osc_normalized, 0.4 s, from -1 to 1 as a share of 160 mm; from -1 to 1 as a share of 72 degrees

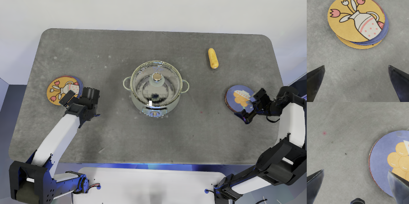R 349 -389 119, 33 43 -84, 66 -74 -11, 88. L 334 339 117, 44 48 -76, 81 -58 11, 88. Camera 10 30 944, 39 -2 -92, 3 -100 3

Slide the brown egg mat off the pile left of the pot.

[0.174, -0.159, -0.075, -0.143, 0.084, 0.146, -1.00, 0.137, 0.110, -0.040, -0.097, 0.061, 0.195, -1.00]
